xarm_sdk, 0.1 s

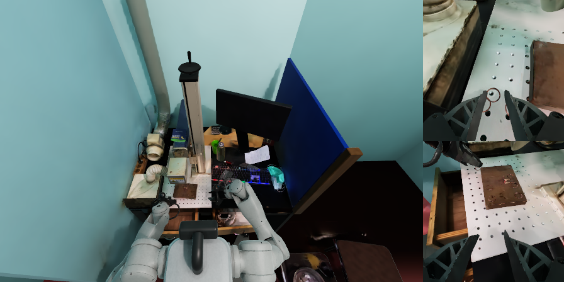R 390 -22 85, 19 68 -71, 97 -26 1, 40. L 415 277 10, 69 15 -71, 17 -98 -3, 29. Camera -84 -59 1163, 66 2 -76, 0 -100 -2
right.set_servo_cartesian([389.7, -22.4, 84.7, 179.5, -44.9, 75.4])
right.set_gripper_position(411)
left.set_servo_cartesian([414.7, 277.0, 10.3, -177.3, -45.0, 8.2])
left.set_gripper_position(298)

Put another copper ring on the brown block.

right.set_servo_cartesian([389.7, -22.4, 84.6, 179.5, -44.9, 75.4])
right.set_gripper_position(419)
left.set_servo_cartesian([413.6, 276.7, 7.1, -177.3, -44.7, 8.0])
left.set_gripper_position(286)
